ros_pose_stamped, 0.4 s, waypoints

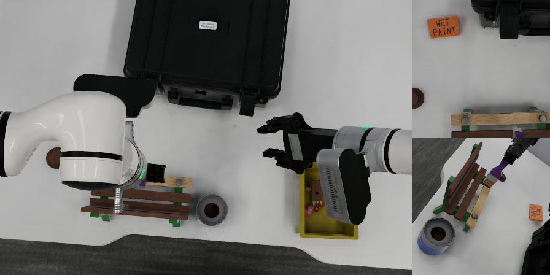R 352 -79 172, 16 67 -72, 80 33 49, 35. L 277 119 176, 9 0 -100, 4 -100 0, 10. Camera 156 3 975, 23 2 -97, 10 -99 0
right_pose: {position: {x: 0.3518, y: -0.0789, z: 0.1721}, orientation: {x: -0.451, y: -0.810, z: -0.361, w: 0.100}}
right_gripper: {position: 0.0351}
left_pose: {position: {x: 0.2773, y: 0.1195, z: 0.1758}, orientation: {x: -0.999, y: -0.021, z: -0.045, w: 0.001}}
left_gripper: {position: 0.0100}

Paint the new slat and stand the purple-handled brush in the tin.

right_pose: {position: {x: 0.3519, y: -0.0787, z: 0.1721}, orientation: {x: -0.452, y: -0.809, z: -0.361, w: 0.100}}
right_gripper: {position: 0.0352}
left_pose: {position: {x: 0.2688, y: 0.0925, z: 0.1807}, orientation: {x: -0.999, y: -0.010, z: -0.045, w: 0.001}}
left_gripper: {position: 0.0000}
